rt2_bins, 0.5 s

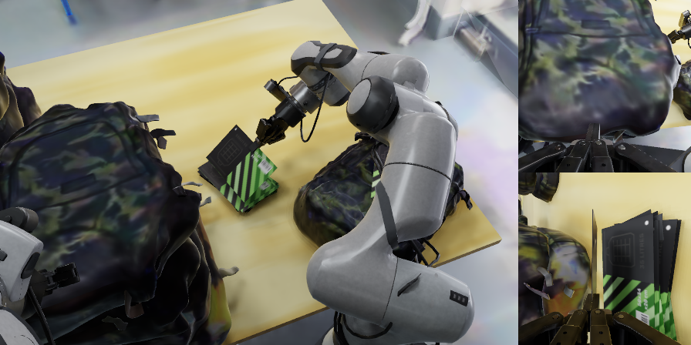R 564 -533 123, 22 79 -57, -11 -56 -82, 2. L 356 96 551, 32 -41 -85, -52 -83 21, 0. Camera -77 119 1252, 41 -43 -81, -72 -69 0

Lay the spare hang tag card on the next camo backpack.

0 128 128 128 128 128 128 255 128 128 128 128 128 128 255
